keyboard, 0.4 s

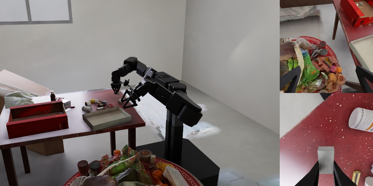R -203 729 2012, -1 100 1, -28 1 -96, 24. L -93 547 1321, -78 61 -16, -20 0 98, 99. Base. Camera 803, 0 34 94, 100 0 0

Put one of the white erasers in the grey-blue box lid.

R> d4 s2 q1 l1 x24 L> x1
